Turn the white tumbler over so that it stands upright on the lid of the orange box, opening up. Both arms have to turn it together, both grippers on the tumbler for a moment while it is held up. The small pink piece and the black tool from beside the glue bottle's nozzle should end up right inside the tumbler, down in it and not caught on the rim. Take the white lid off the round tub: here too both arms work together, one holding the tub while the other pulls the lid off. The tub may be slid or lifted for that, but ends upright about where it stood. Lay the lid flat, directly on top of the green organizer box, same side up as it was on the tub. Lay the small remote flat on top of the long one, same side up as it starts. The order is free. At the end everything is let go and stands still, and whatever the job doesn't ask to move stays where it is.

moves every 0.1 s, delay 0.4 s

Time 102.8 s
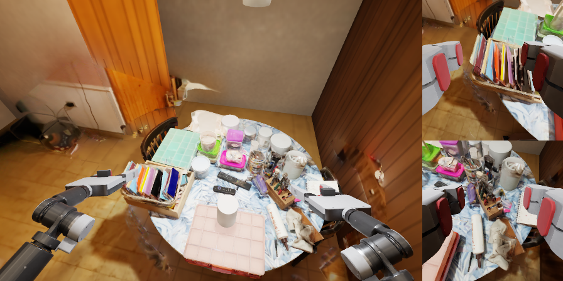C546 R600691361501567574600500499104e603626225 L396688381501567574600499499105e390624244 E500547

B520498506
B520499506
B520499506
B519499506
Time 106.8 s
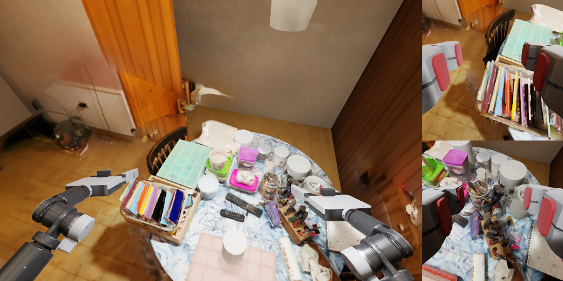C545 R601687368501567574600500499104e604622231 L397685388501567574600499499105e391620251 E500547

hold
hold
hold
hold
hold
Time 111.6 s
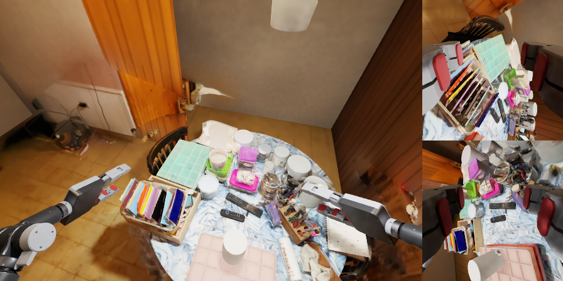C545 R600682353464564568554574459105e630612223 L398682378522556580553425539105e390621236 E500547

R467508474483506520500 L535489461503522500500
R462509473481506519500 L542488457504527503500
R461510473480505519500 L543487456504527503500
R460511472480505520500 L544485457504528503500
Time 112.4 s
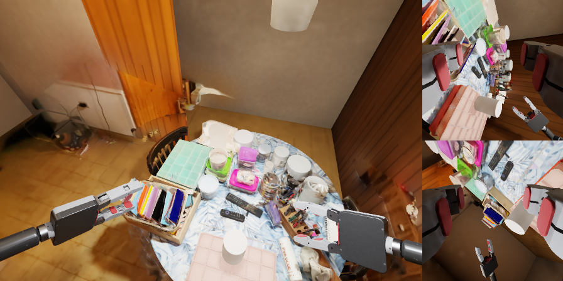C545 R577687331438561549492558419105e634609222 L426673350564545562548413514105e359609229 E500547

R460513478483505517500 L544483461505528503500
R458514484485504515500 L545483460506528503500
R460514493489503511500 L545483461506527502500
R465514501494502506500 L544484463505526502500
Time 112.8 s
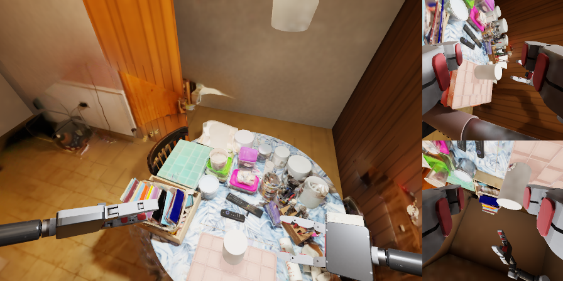C545 R561692319425555537473525407105e631611226 L446666332582546534552416487105e354606239 E500547

R474511504498501503500 L535487471504521502500
R482509506 L527489478503516502500
R491505504 L517493487502510501500
R497500501 L508496494501505500500
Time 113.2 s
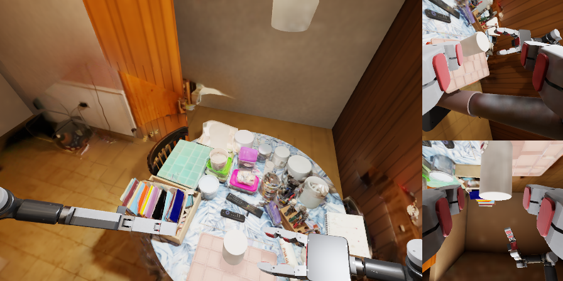C545 R544698313417547531465500406105e625616231 L465659314588548501544420460106e357604256 E500547

L503499497
hold
hold
hold
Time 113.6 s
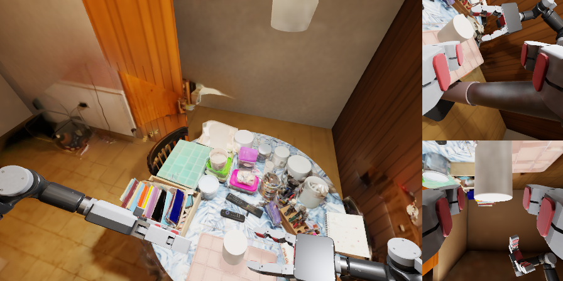C545 R537701314416545531464498407105e621618235 L475656306585550485536422448105e363603267 E500547

hold
hold
hold
hold
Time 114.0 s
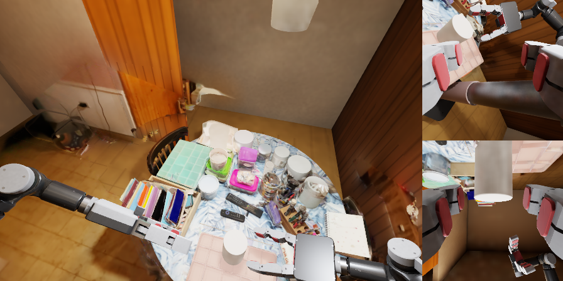C545 R537701314416545531464498407105e621618235 L476655305585550484536423448105e363602268 E500547

hold
hold
hold
hold
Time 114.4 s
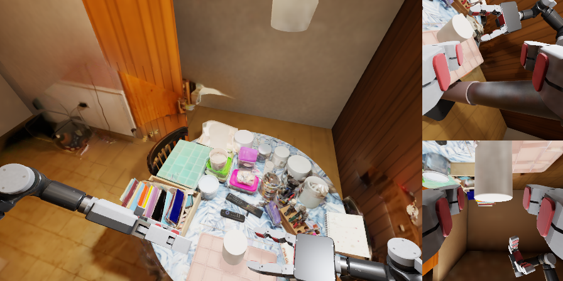C545 R537701314416545531464498407105e621618235 L476655305585550484536423448105e363602268 E500547

hold
hold
hold
hold
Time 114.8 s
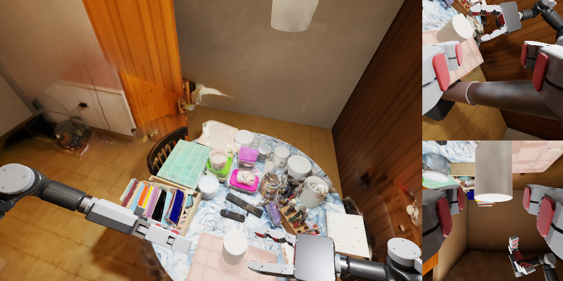C545 R537701314416545531464498407105e621618235 L476655305585550484536423448105e363602268 E500547

hold
hold
hold
hold
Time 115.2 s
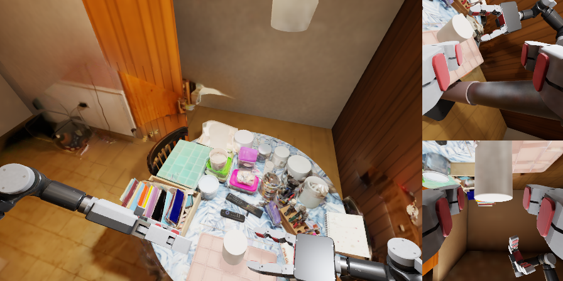C545 R537701314416545531464498407105e621618235 L476655305585550484536423448106e363602268 E500547

hold
hold
hold
hold
hold
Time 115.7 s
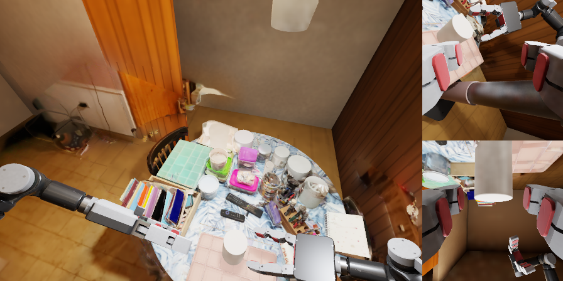C545 R537701314416545531464498407105e621618235 L476655305585550484536423448106e363602268 E500547

hold
hold
hold
hold
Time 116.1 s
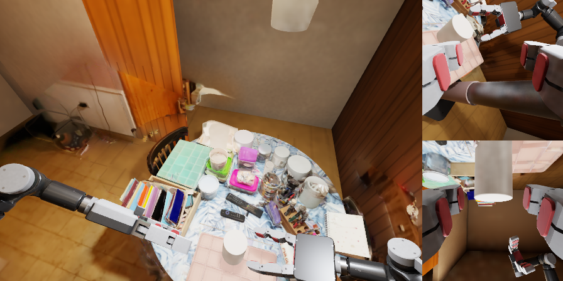C545 R537701314416545531464498407105e621618235 L476655305585550484536423448105e363602268 E500547

hold
hold
hold
hold
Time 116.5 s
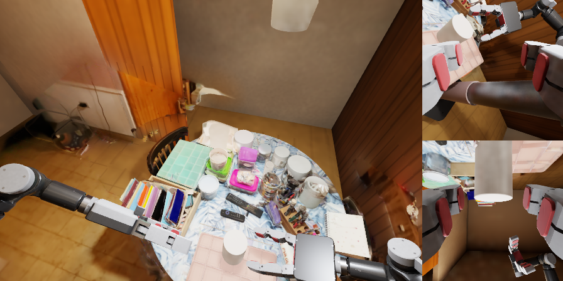C545 R537701314416545531464498407105e621618235 L476655305585550484536423448105e363602268 E500547

hold
hold
hold
hold
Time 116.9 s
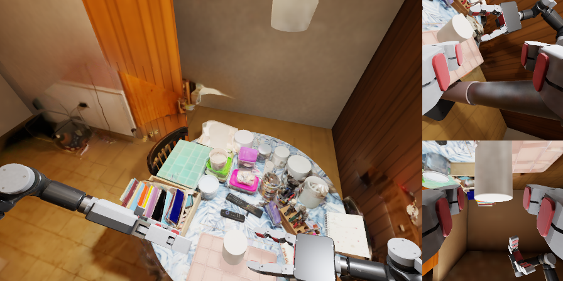C545 R537701314416545531464498407105e621618235 L476655305585550484536423448106e363602268 E500547

hold
hold
hold
hold
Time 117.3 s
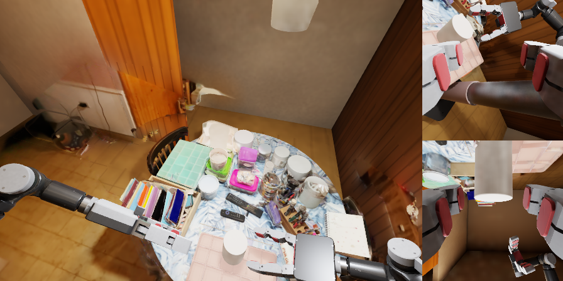C545 R537701314416545531464498407105e621618235 L476655305585550484536423448105e363602268 E500547

hold
hold
hold
hold
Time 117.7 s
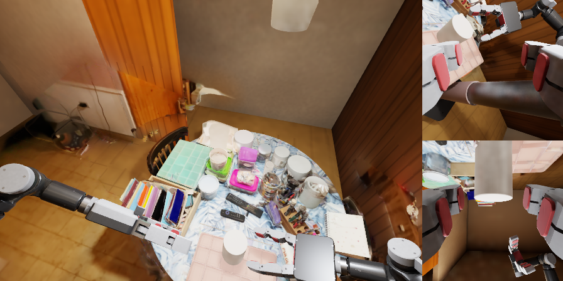C545 R537701314416545531464498407105e621618235 L476655305585550484536423448105e363602268 E500547

hold
hold
hold
hold
hold
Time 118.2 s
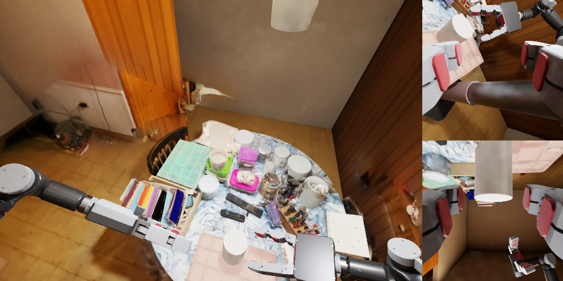C545 R537701314416545531464498407105e621618235 L476655305585550484536423448105e363602268 E500547

hold
hold
hold
hold
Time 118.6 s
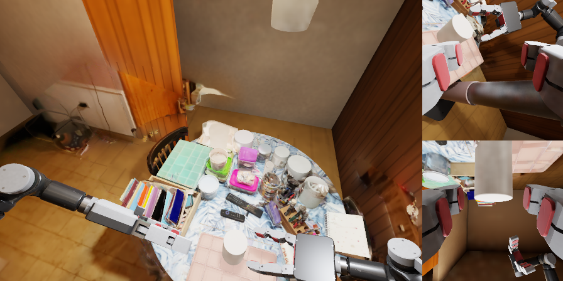C545 R537701314416545531464498407105e621618235 L476655305585550484536423448106e363602268 E500547

hold
hold
hold
hold
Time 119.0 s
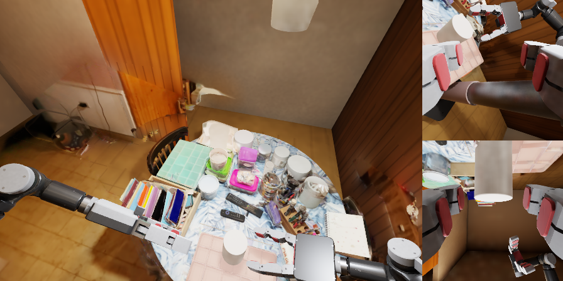C545 R537701314416545531464498407105e621618235 L476655305585550484536423448105e363602268 E500547

hold
R494504502
R488507504
R477512508
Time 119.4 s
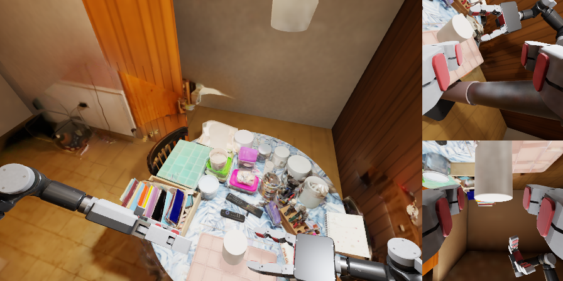C545 R537701314416545531464498407105e620618235 L476655305585550484536423448105e363602268 E500547

R468517513499500500500
R466516513
R467516513
R477511509
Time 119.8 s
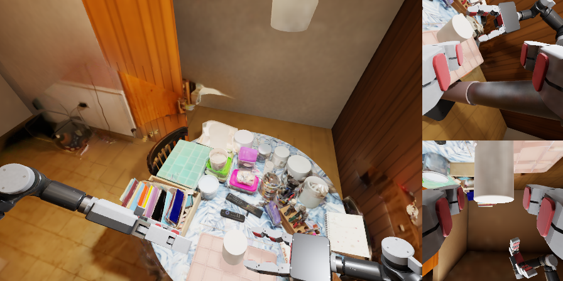C545 R533704315417546531464498407105e618619237 L476655305585550484536423448105e363602268 E500547

R484505506
R492503502
R498501501
R500500501500500500480
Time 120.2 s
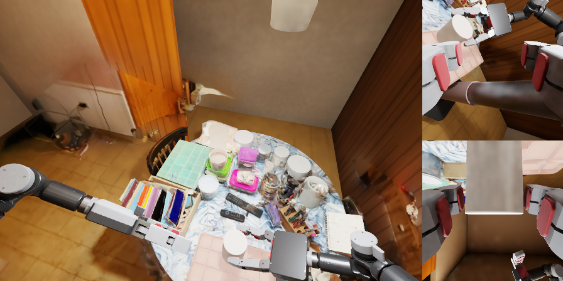C545 R520712320417546530464498407105e609620247 L476655305585550484536423448105e363602268 E500547

R500500500500500500480
R499500500500500500510
R500500500500500500510
R500500500500500500510
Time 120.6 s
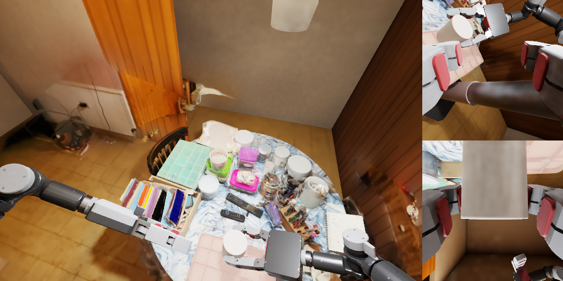C545 R518713321417546530464498407094e606620250 L476655305585550484536423448106e363602268 E500547

R500500500500500500510
R500500500500500500509
R500500500500500500509
R500500500500500500510
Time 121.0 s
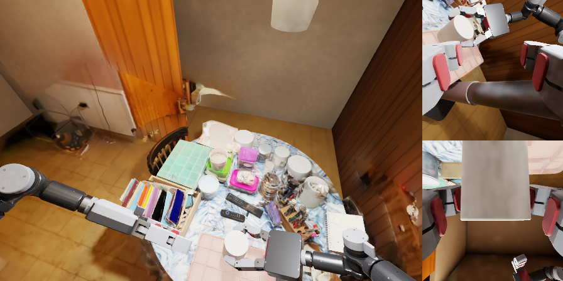C545 R518713321417546531464498407085e606620250 L476655305585550484536423448105e363602268 E500547

R500500500500500500509
R500500500500500500509
R500500500500500500509
R500500500500500500509
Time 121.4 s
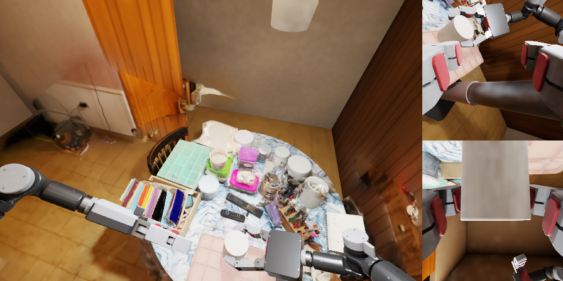C545 R518713321417546531464498407085e606620250 L476655305585550484536423448105e363602268 E500547

R500500500500500500509
R500500500500500500509
R500500500500500500509
R500500500500500500509
R500500500500500500509
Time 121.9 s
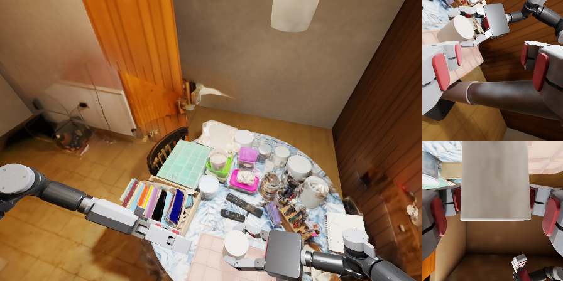C545 R518713321417546531464498407085e606620250 L476655305585550484536423448105e363602268 E500547

R500501500500500500509
R500500500500500500509
R500499500500500500509
R500501500500500500509
R500501500500500500509
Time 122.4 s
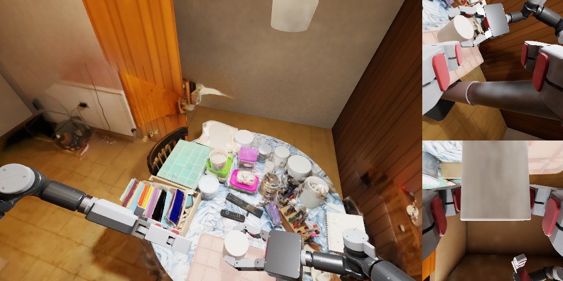C545 R518713321417546531464497407085e606620250 L476655305585550484536423448105e363602268 E500547

R500500500500500500509
R500500500500500500509
R500500500500500500509
R500493500500500500509
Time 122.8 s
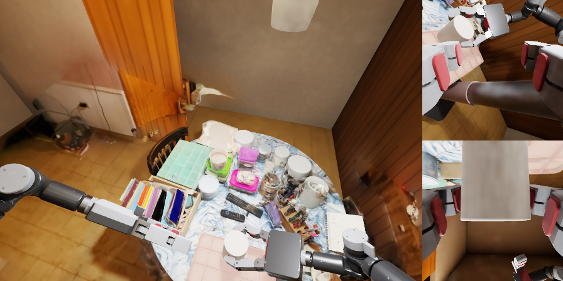C545 R518713321417546530464497407085e606620250 L476655305585550484536423448106e363602268 E500547

R500487500500500500509
R499477499498500501509
R498467499496501502509
R495468497490504504509
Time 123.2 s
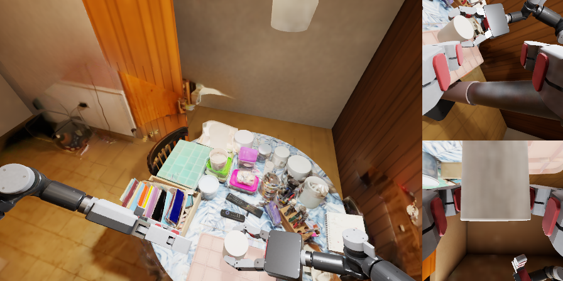C545 R518713321417546530464497407085e607620249 L476655305585550484536423448105e363602268 E500547

R492471495483507507509
R491474496480509508509
R490476496477510509509
R489477495476510510509
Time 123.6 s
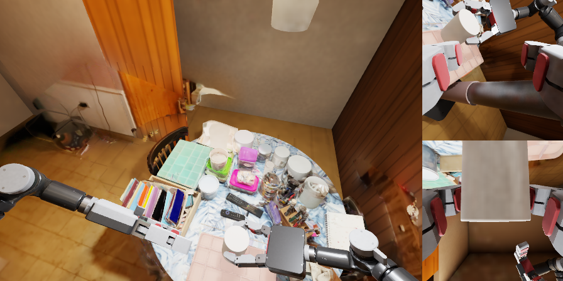C545 R517702321416546530462490408085e610621241 L476655305585550484536423448105e363602268 E500547

R488476496477510510509e489502494
R488476496477510510509e487502493
R489476497476510510509
R489476497476510510509
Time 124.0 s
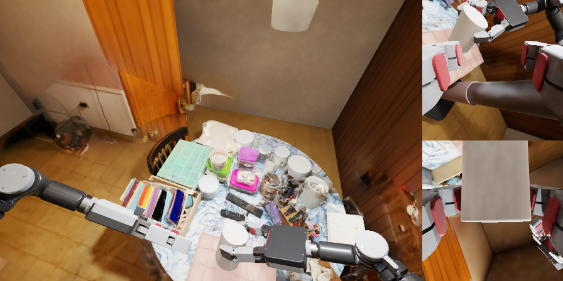C545 R513691319415545527453456423085e611621237 L476655305585550484536423448106e363602268 E500547

R489476497476511510509
R489477496476511510509
R489477496476510510509
R490479497479509509509
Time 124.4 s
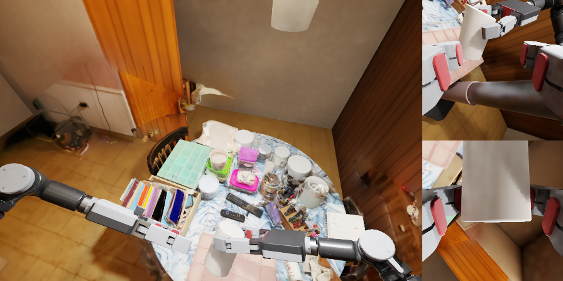C545 R508680317412542524452426454085e607622234 L476655305585550484536423448105e363602268 E500547

R490480497481508508509
R493487498487506505509
R497493499494503503509
R499497500497501502509
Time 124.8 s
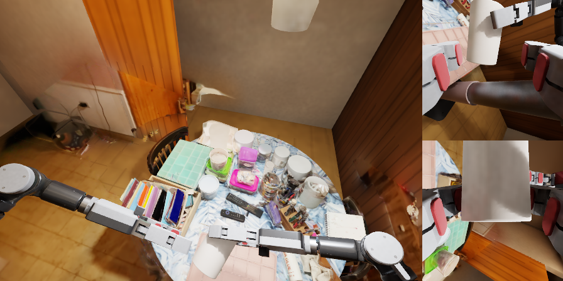C545 R503671315411538524460409492085e602622231 L476655305585550484536423448105e363602268 E500547

R499499500499500500509
R500500500500500500509e495500499
R500500500500500500509
R500500501500500500509
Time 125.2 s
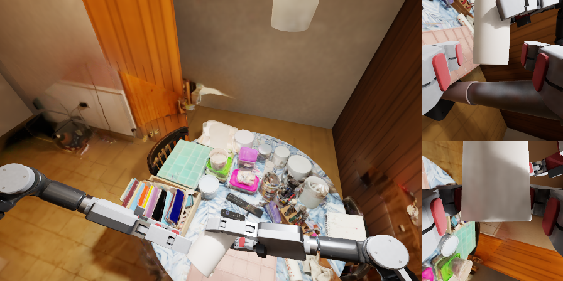C545 R501666314410536524466407510085e599622229 L476655305585550484536423448106e363602268 E500547

R500499501500500500509
R500500500500500500509
R500500500500500500509
R500500500500500500509
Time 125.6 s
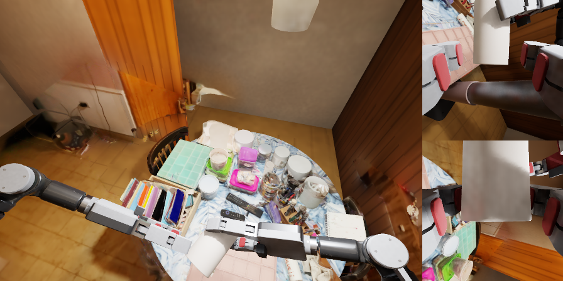C545 R501666314410536524466407511085e598622230 L476655305585550484536423448105e363602268 E500547

R500500500500500500509
R500500500500500500509
R500500500500500500509
R500500500500500500509
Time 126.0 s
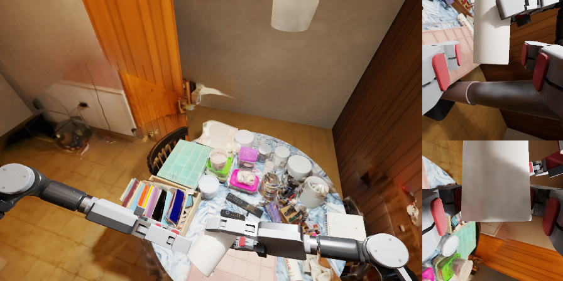C545 R501666315410536524466407511085e598622230 L476655305585550484536423448105e363602268 E500547

R500500500500500500509
R500500500500500500509
R500500500500500500509
R500500500500500500509
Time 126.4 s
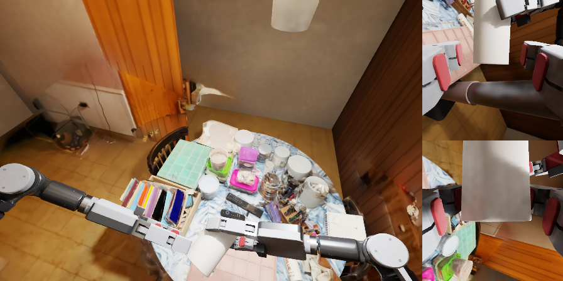C545 R501666315410536524466407511085e598622230 L476655305585550484536423448105e363602268 E500547

R500500500500500500509
R500501500500500500509
R500500500500500500509
R500500500500500500509
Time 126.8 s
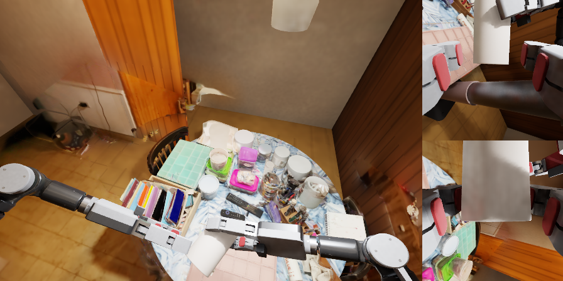C545 R501666315410536524466407511085e598622230 L476655305585550484536423448105e363602268 E500547

R500500500500500500509
R500500500500500500509
R500500500500500500509
R500500500500500500509
R500500500500500500509
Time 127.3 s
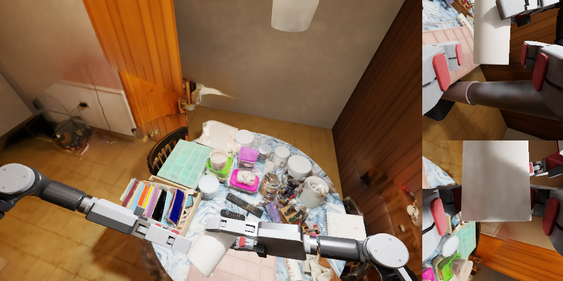C545 R501666315410536524466407511085e598622230 L476655305585550484536423448106e363602268 E500547

R500500499500500500509
R500501500500500500509
R500501500500500500509
R500500500500500500509
R500500500500500500509
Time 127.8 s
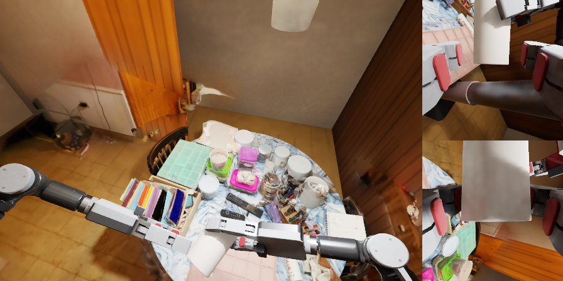C545 R501666315410536524466407510085e598622230 L476655305585550484536423448105e363602268 E500547

R500500500500500500509
R500500500500500500509
R500500500500500500509
R500500500500500500509
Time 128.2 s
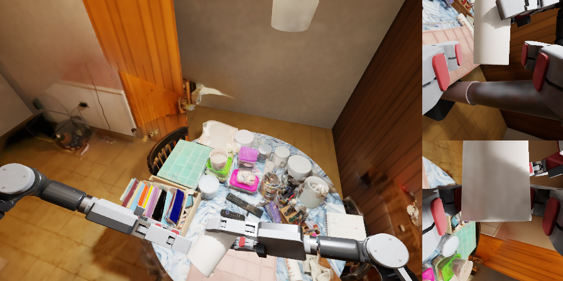C545 R501666314410536524466407511085e598622230 L476655305585550484536423448105e363602268 E500547

R500500500500500500509
R500500500500500500509
R500500500500500500509
R500500500500500500509
R500500500500500500509
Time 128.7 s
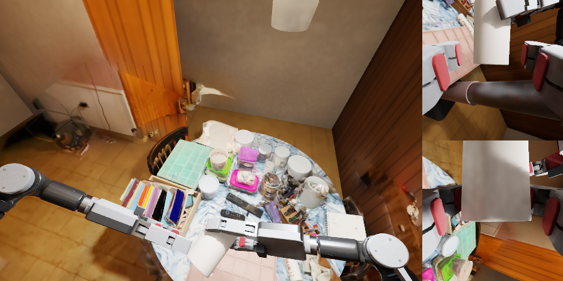C545 R501666315410536524466407511085e598622230 L476655305585550484536423448105e363602268 E500547

R500500500500500500509
R500500500500500500509
R500500500500500500509
R500500500500500500509
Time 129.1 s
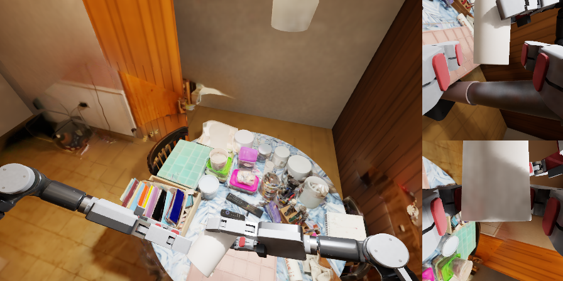C545 R501666315410536524466407510085e598622230 L476655305585550484536423448106e363602268 E500547

R500500500500500500509
R500501500500500500509
R500500500500500500509
R500500500500500500509
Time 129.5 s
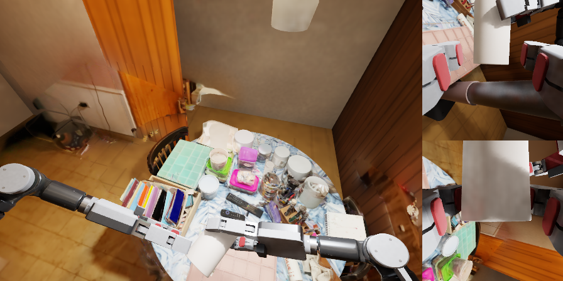C545 R501666315410536524466407511085e598622230 L476655305585550484536423448105e363602268 E500547

R500500500500500500509
R500500500500500500509
R500501500500500500509
R500500500500500500509
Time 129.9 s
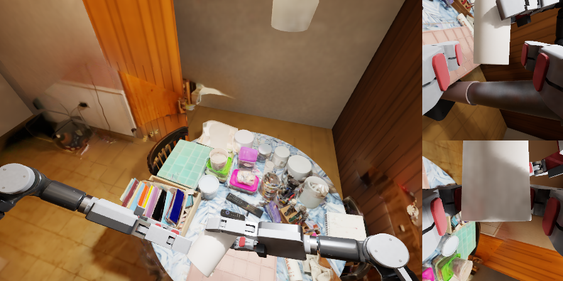C545 R501666315410536524466407511085e598622230 L476655305585550484536423448105e363602268 E500547

R500500500500500500509
R500500500500500500509 L505503499
R500500500500500500509 L509506499
R500500500500500500509 L518510498501500499500
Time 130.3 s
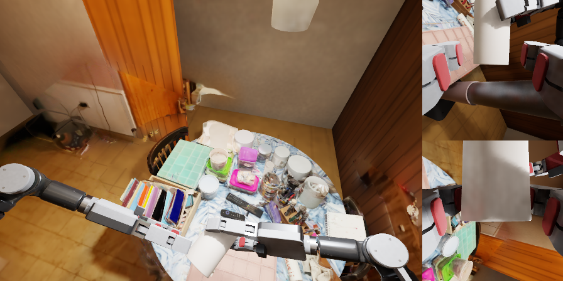C545 R501666314410536524466407511085e598622230 L476655305585550484536423448105e363602268 E500547

R500500500500500500509 L526515496502501499500
R500500500500500500509 L531517493
R500500500500500500509 L533518493
R500500500500500500509 L530517493
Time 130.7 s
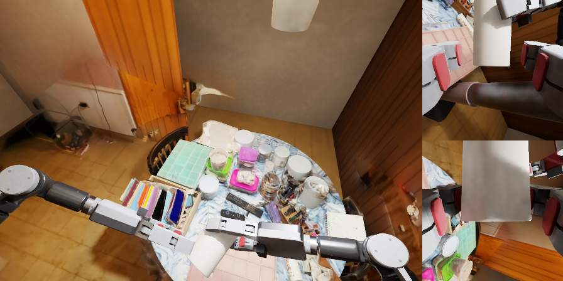C545 R501666315410536524466407511085e598622230 L479657305585550484536423447105e365604268 E500547

R500500500500500500509 L527515494
R500500500500500500509 L519510495
R500500500500500500509 L510505497
R500501500500500500509 L505502498
